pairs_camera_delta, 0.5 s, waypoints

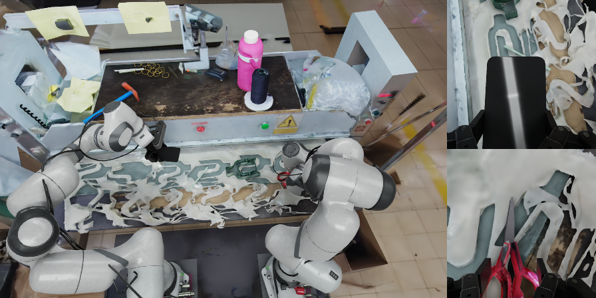R 372 127 1327, 30 36 88, 53 70 -47, 60. L -282 22 1197, 34 50 80, -10 86 -50, 74. Camera 1296, -1 -54 -84

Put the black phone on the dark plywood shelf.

R: position x=-3 y=-3 z=+6 rotation rx=+0.7 ry=-0.7 rz=-0.5 grip=-1 | L: position x=+31 y=-46 z=-78 rotation rx=-2.0 ry=-7.4 rz=-10.2 grip=-40
